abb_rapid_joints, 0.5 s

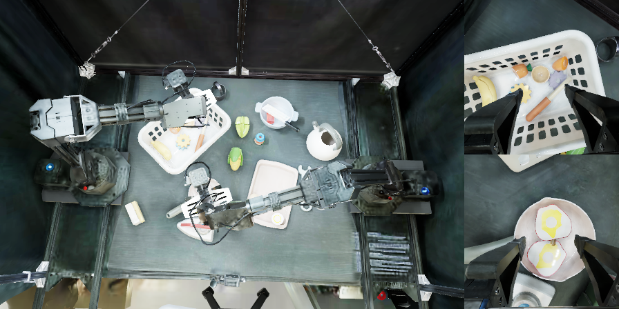R joints 15 46 -32 -32 73 93, -54 106 54, 47 22 -86, 38 -92 -3, 59. L joints 17 8 9 -153 -85 66, 190 162 159, 38 27 -88, 58 -81 0, 54. Camera -233 18 1056, 30 0 -95, 3 -100 1
T_ROB_R: MoveAbsJ [14.9,45.9,-32.2,-32.0,72.7,93.3], vmax, fine, tool0;
T_ROB_R: g_MoveTo 59.2;
T_ROB_L: MoveAbsJ [17.5,8.1,8.7,-153.2,-84.7,65.7], vmax, fine, tool0;
T_ROB_L: g_MoveTo 53.5;

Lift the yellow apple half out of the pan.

T_ROB_R: MoveAbsJ [13.7,47.6,-30.4,-32.5,69.9,94.3], vmax, fine, tool0;
T_ROB_L: g_MoveTo 54.4;
